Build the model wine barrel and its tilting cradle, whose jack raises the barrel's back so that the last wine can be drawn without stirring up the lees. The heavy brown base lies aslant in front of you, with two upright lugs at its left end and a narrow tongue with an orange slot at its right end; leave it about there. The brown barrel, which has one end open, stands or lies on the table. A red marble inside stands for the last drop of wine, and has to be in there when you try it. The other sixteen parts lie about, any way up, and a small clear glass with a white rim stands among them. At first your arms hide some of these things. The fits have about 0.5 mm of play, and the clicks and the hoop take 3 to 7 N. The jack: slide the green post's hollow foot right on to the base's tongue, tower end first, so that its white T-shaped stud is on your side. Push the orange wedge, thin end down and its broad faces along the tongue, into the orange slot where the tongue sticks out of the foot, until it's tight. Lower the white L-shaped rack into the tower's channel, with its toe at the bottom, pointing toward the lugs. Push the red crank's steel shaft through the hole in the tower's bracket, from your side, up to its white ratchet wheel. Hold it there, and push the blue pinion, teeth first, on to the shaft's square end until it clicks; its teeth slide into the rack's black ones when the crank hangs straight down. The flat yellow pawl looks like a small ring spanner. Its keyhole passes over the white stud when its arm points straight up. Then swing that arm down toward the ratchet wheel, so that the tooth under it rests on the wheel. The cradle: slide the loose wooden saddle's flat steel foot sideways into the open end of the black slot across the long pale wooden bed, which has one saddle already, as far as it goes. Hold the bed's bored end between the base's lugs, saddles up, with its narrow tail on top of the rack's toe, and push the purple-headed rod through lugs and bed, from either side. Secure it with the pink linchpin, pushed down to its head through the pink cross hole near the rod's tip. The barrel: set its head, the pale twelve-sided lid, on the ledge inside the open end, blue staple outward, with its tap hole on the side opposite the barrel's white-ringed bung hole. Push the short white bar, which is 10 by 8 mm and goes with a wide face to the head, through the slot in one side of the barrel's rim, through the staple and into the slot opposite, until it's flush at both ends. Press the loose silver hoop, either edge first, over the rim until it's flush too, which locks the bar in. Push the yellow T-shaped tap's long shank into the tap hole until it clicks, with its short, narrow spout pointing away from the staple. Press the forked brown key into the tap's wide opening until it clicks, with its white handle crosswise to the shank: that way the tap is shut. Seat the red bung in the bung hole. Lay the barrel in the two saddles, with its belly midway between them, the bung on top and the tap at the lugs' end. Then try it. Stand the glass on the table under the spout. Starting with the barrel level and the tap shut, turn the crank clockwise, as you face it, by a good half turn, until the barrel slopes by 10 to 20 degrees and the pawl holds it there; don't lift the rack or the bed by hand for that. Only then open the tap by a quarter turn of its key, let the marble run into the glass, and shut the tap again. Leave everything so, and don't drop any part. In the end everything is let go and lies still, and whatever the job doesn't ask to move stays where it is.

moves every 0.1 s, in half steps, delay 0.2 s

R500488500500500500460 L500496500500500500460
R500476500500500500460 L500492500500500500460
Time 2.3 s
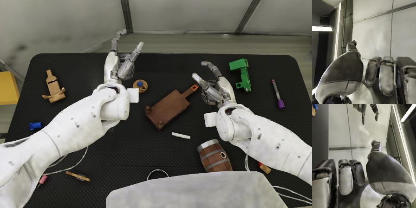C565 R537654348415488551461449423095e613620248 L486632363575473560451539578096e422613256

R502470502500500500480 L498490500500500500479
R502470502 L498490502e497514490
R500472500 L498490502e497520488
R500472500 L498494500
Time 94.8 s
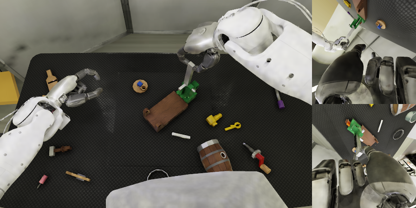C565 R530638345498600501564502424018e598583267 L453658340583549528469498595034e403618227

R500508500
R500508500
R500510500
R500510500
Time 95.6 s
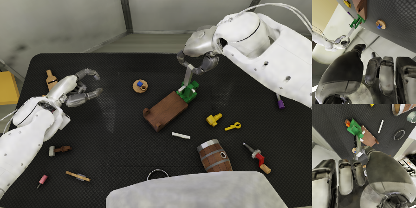C565 R530641345498600501564502423018e598584267 L453658340583549528469498595034e403618227

R502508500
R502508500
R500508500e498492502
R500508500e496492502
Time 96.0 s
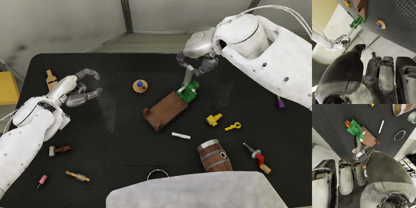C565 R530643345498600501564502424018e598584267 L453658340583549528469498595034e403618227

R500506500
R500508500
R500510500
R500508500
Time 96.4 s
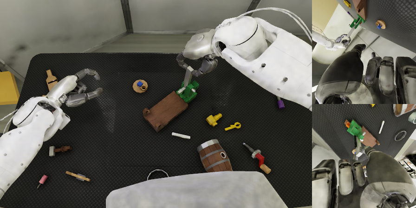C565 R530644345498600501564502424018e598584267 L453658340583549528469498595034e403618227

R500508500
R500508500
R500510500
R500510502
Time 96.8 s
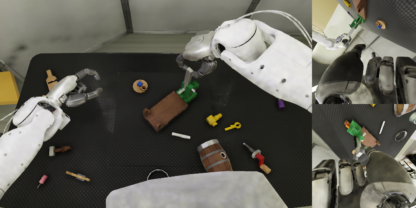C565 R530646345498600501564502424018e598584267 L453658340583549528469498595034e403618227

R502508502
R500508500
R500508500
R500508500
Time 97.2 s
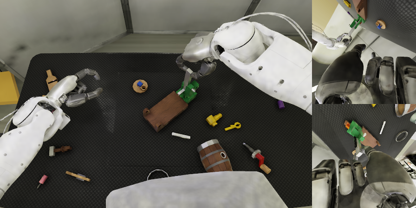C565 R530647345498600501564502424018e597585267 L453658340583549528469498595034e403618227

R500508500
R502508500
R502508500
R500508500
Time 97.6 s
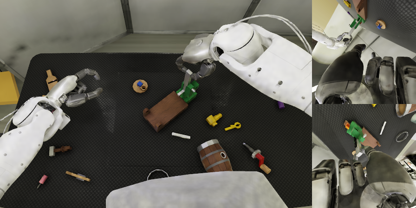C565 R530649345498600501564502424018e597586267 L453658340583549528469498595034e403618227

R500510500
R500510500
R500508500e496494502
R500508500e496492502
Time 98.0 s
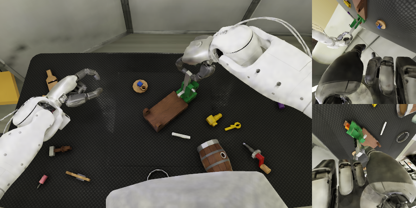C565 R530650345498600501564502424018e597587267 L453658340583549528469498595034e403618227

R500506500
R500508500
R500508500
R500508500
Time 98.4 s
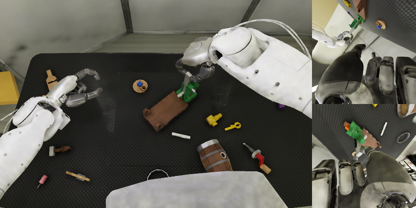C565 R530652345498600501564502424018e597586268 L453658340583549528469498595034e403618227

R502508500
R502510500
R500510500
R500508500
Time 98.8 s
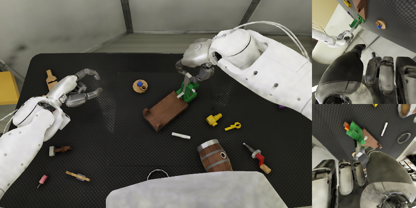C565 R530653345498600501564502424018e596587268 L453658340583549528469498595034e403618227

R500508500
R500508500
R500510500
R500510500
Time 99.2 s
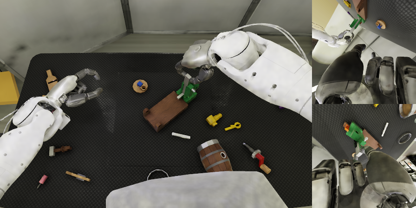C565 R530655345498600501564502424018e596587268 L453658340583549528469498595034e403618227

R500508500
R502508500
R502506500
hold
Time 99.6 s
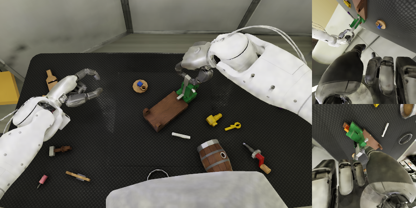C565 R530657345498600501564502424018e596588268 L453658340583549528469498595034e403618227

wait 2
R500500502500500498514
R500500504500500498507
R500500502500500500513
R502500500500500500508
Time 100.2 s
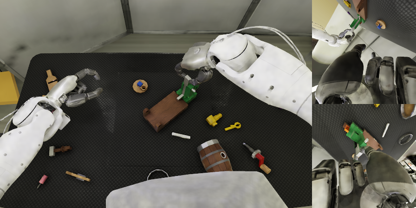C565 R530657345499600501564502423020e596588268 L453658340583549528469498595034e403618227

R502498500500500500505
R502496502
R502488502
R500480500
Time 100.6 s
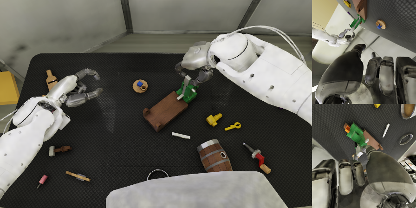C565 R530657345499600501564502423028e596588268 L453658340583549528469498595034e403618227

R500468500500500500507
R502458500500500500507
R502424500
R500398500
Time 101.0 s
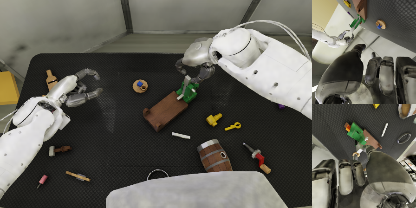C565 R530653346499600501564501423031e596586268 L453658340583549528469498595034e403618227

R500434502
R500482500
hold
hold
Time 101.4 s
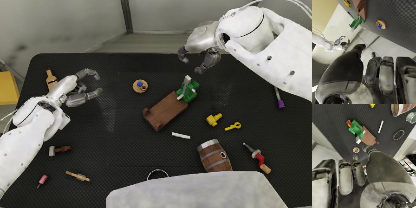C565 R531638346499600501564502423034e598579267 L453658340583549528469498595034e403618227

hold
R504502500500502502500e504500498
R514508499499504508500e517502491
R533516495501510514500e536504483
R549522490500516520500e555504473
R563526487500524526500e566506462
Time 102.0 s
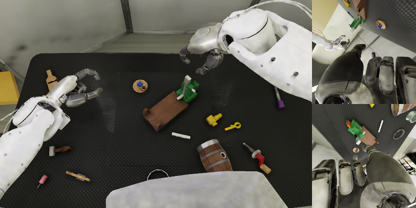C565 R532638345496600501563503423034e599579266 L453658340583549528469498595034e403618227

R574530480497532532500e575508448
R587534469495540538500e582512435
R596536462494550542500e585514421
R604538455492562545500e582516409
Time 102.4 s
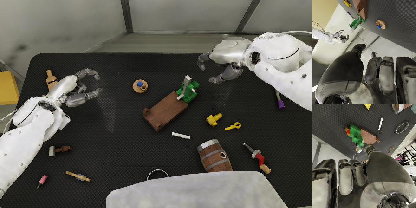C565 R546645341473596503544514411034e615581256 L453658340583549528469498595034e403618227

R611540444488572549500e575518396
R614544434482578551500e566522387
R613548422478584550500e555526382
R611556407474588548500e543526379
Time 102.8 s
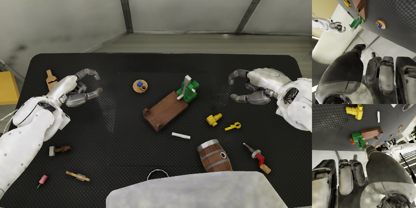C565 R568654330445582516491513401034e631585236 L453658340583549528469498595034e403618227

R599560396470590548500e531526380
R582564387466588547500e518526385
R563564381464580543500e507526392
R543562377462572539500e498522403
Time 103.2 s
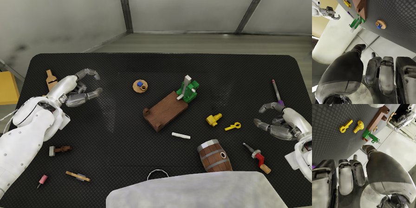C565 R589666310437566541433480428034e639590211 L453658340583549528469498595034e403618227

R519548393467562535500e493522415
R504538410473550530500e490518433
R498526432480536522500e490512451
R498514460487520513500e494506471
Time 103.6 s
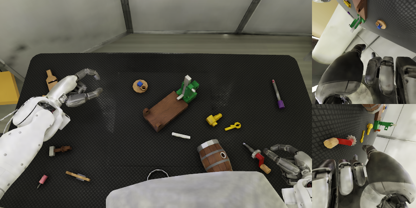C565 R597678286443561555419445477034e639595192 L453658340583549528469498595034e403618227

R499506486494506503500e497502490
hold
hold
hold
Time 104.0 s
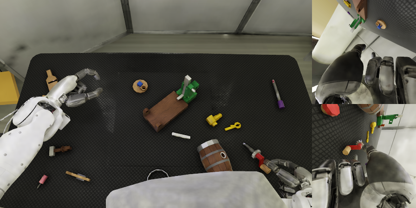C565 R596680278446562557422438492034e638596187 L453658340583549528469498595034e403618227

hold
R493506507
R487514513
R484514519
R486514519502500500500
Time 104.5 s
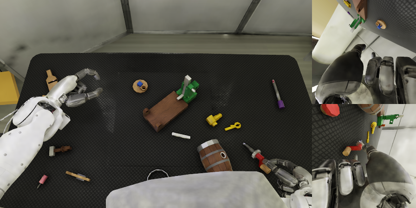C565 R596681279446562557422438493034e638596188 L453658340583549528469498595034e403618227

R488510517502500500493
R491508515502500500493
R493506513500500498495
R495506510
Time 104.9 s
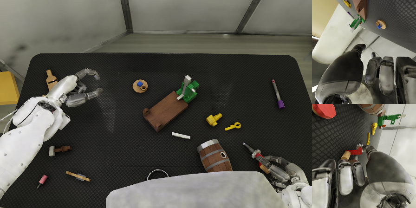C565 R593684282445561557422437493033e640594201 L453658340583549528469498595034e403618227

R498504504500498500492
R500500502500498500493
R502498504500500500491
R500500504500500500494
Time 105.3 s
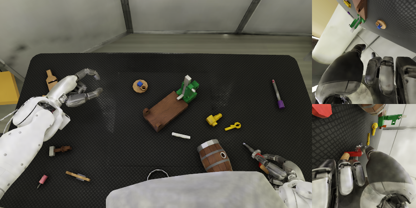C565 R592685284445561557422438492021e640590211 L453658340583549528469498595034e403618227

R500500502500500500486
R498502498500500500488
R498502498500502500489
R500502498498502500489
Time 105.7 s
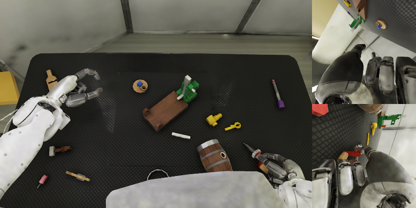C565 R592685285445561558422438492014e640590211 L453658340583549528469498595034e403618227

R500492498
R500482498
R500436502
R500400502e489552354
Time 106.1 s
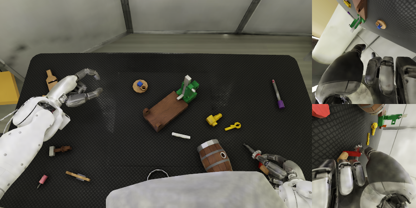C565 R592684284446562557422438493014e640591208 L453658340583549528469498595034e403618227

R512426499e488526403
R514476495e495504467
R502496500
hold
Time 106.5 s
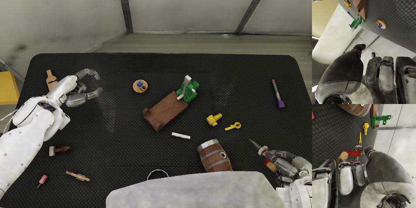C565 R591671285446561557422438493014e639597190 L453658340583549528469498595034e403618227

hold
R502500504502498500490e502498504
R507500517504496496490e504490518
R511500533509492493490e507480539
R507498553513488493490e509474559
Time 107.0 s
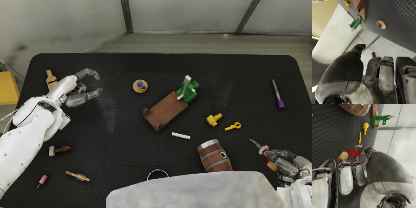C565 R592671285446561557422438492014e639596191 L453658340583549528469498595034e403618227

R494498566514484495490e505478579
R473496580518482498490e500486592
R448498586520480502490e491500604
R424498590523480508490e481514607
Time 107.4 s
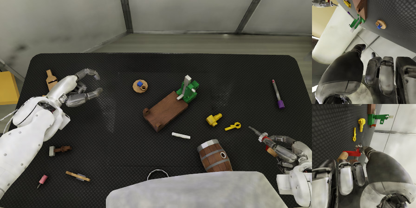C565 R592670298443558558421443478014e640592204 L453658340583549528469498595034e403618227

R402498588523484516490e473530602
R389500577522486522490e464546593
R386500564522490524490e459554579
R395500549518496526490e458556563
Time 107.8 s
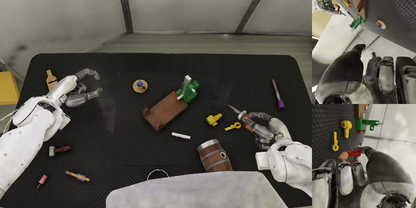C565 R576670317431542559429442459014e636596225 L453658340583549528469498595034e403618227

R412500536512498525490e462552547
R436500524508500519490e469542529
R461500513505502510490e480526516
R486500505e491510507
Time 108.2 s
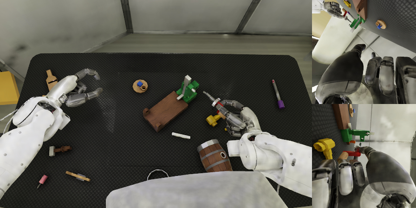C565 R556669327424522561441436450014e628606237 L453658340583549528469498595034e403618227

hold
hold
hold
hold
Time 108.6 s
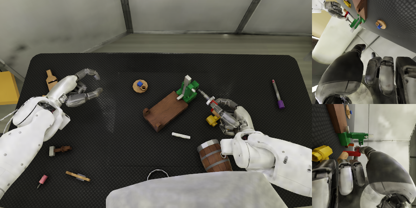C565 R553669328424519562443435449014e626609239 L453658340583549528469498595034e403618227

R498500502
R495500506
R493500505
R494500503
R495500506
R495500506
R493500505
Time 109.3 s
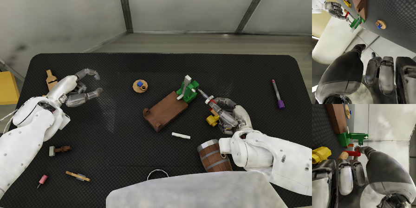C565 R552669329424519562443435449014e625609240 L453658340583549528469498595034e403618227

R496500504
R498500504
R495500506
R493500507
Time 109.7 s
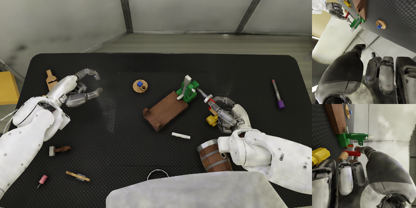C565 R551669330424519562443435449014e624610241 L453658340583549528469498595034e403618227

R496500504
R498500504
R495500506
R493500505
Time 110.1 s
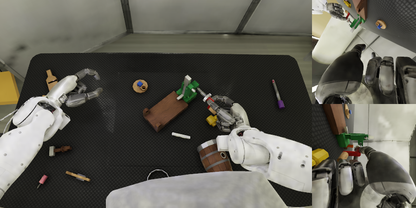C565 R550669331424519562443435449014e624610242 L453658340583549528469498595034e403618227

R495500506
R497500506
R495500506
R493500505
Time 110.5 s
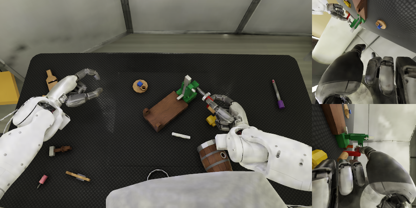C565 R550669332424519562443435449014e623610242 L453658340583549528469498595034e403618227

R493500505
R495500506
R496500504
R495500506
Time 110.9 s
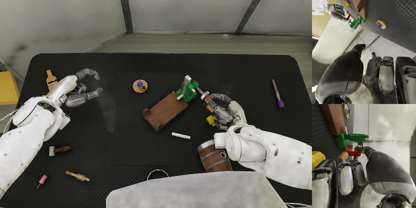C565 R549669333424519562443435449014e622610243 L453658340583549528469498595034e403618227

R495500506
R493500505
R493500505
R495500506
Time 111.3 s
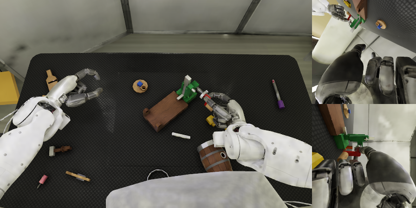C565 R548669334424519562443435449014e621611244 L453658340583549528469498595034e403618227

R497500506
R495500506
R493500505
R493500505
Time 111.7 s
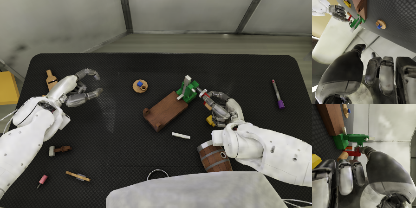C565 R547669335424519562443435449014e621611245 L453658340583549528469498595034e403618227

R496500504
R495500506
R495500506e493492511
R493500505e493492511
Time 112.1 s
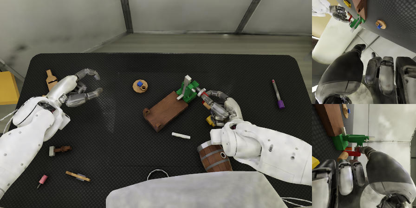C565 R546669336424519562443435449014e620611246 L453658340583549528469498595034e403618227

R493500505
R496500504
R495500506
R495500506
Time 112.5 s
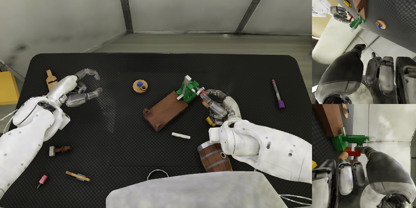C565 R545669337424519562443435449014e618610248 L453658340583549528469498595034e403618227

R493500505
R493500505
R495500506
R495500506
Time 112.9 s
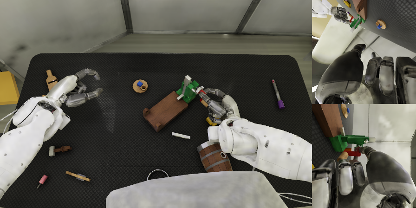C565 R544669338424519562443435449014e618611249 L453658340583549528469498595034e403618227

R495500506
R495500506
R493500505
R496500504
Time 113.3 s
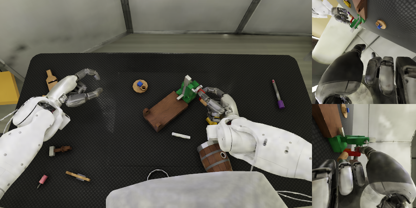C565 R543669339424519562443435449014e617611249 L453658340583549528469498595034e403618227

hold
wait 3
L500508498497502506500e498496500
L497528488492506521500e494486503
L486554475486512543500e485470507
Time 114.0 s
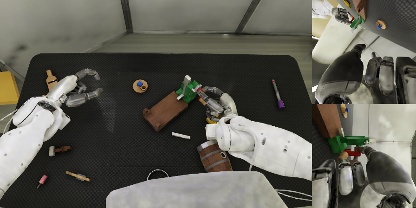C565 R543669340424519562443435449014e616611250 L453658340582550528469498595034e402618227

L463574465480516563500e481456508
L426582455477514576500e478448504
L384578450476510586500e476444498
L350564447478506590500e477442492
